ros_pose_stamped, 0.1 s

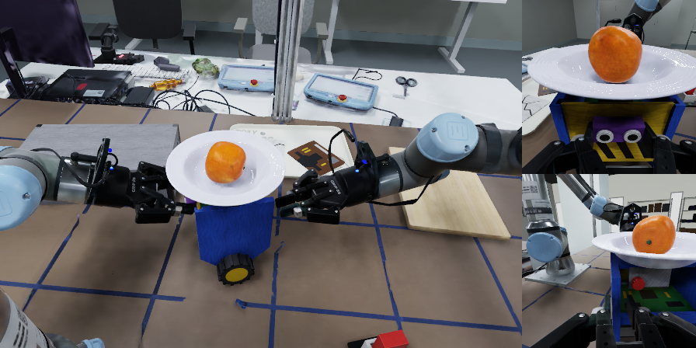R 422 -6 177, -32 93 -19, 95 32 -1, 24. L 432 180 171, 29 -87 -39, -95 -32 0, 60. Camera -30 24 642, 76 3 -65, 7 -100 4
right_pose: {position: {x: 0.4216, y: -0.0059, z: 0.1765}, orientation: {x: -0.454, y: -0.625, z: -0.367, w: 0.519}}
right_gripper: {position: 0.0237}
left_pose: {position: {x: 0.4316, y: 0.1803, z: 0.1711}, orientation: {x: 0.677, y: -0.488, z: 0.448, w: 0.322}}
left_gripper: {position: 0.0600}

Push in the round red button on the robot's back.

right_pose: {position: {x: 0.4329, y: -0.0074, z: 0.1768}, orientation: {x: -0.451, y: -0.623, z: -0.370, w: 0.521}}
right_gripper: {position: 0.0000}
left_pose: {position: {x: 0.4316, y: 0.1805, z: 0.1711}, orientation: {x: 0.677, y: -0.487, z: 0.448, w: 0.322}}
left_gripper: {position: 0.0198}
